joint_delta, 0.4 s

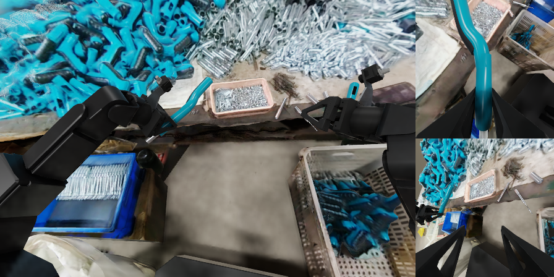R joints -77 33 43 -96 -90 -50 73, 548 -131 757, 50 59 -63, 22 -79 -57, 67. L joints 97 -53 -84 86 101 -8 -70, 527 232 703, 34 -44 -83, -69 -72 9, 27. Camera 243 41 1149, 48 15 -86, 17 -98 -8

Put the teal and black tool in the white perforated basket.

R497470481527424448477501 L502536512580529632552473
